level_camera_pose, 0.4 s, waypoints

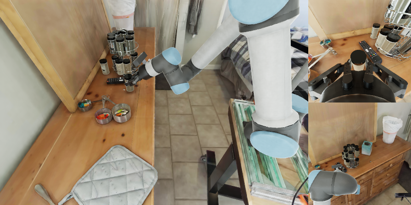R -134 457 659, -74 62 27, 34 0 94, 40. Camera 520, -1 68 73, 100 1 0
R467614415426562527534500594040

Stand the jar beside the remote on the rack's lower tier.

R466608415426562527534500594000
